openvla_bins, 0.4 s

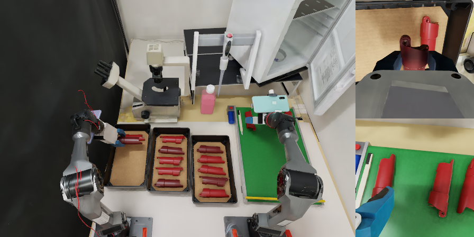R 377 14 1061, 3 -7 100, 100 -4 -3, 45. L -265 103 1026, 18 30 94, 0 -95 31, 36. Camera 1007, -2 -56 -83

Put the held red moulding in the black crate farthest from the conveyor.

129 127 130 128 128 128 91 126 128 129 128 127 128 58
